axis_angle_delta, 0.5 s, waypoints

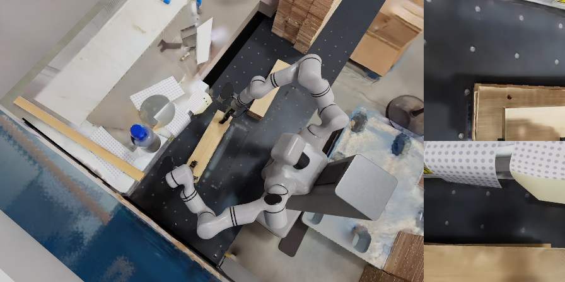R 396 -50 144, 26 29 -92, 19 -95 -25, 62. L 368 268 147, 4 -20 -98, 13 -97 21, 62. Camera 210 329 1306, 14 -20 -97, -82 -57 0

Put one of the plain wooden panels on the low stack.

right position: 0.0 -0.2 2.0; rotation: 0.82 -0.53 0.22 1.2
left position: 0.0 -1.9 1.9; rotation: -0.62 -0.42 -0.66 2.4
